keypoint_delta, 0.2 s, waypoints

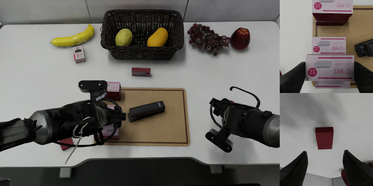R 273 620 242, 30 87 40, -79 -1 61, 53. L -110 601 233, 1 92 39, 100 -1 -2, 68. Camera 699, 0 89 45, 100 1 0

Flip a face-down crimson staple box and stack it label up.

R514548517499499502506501496 L500519531487499501510498501
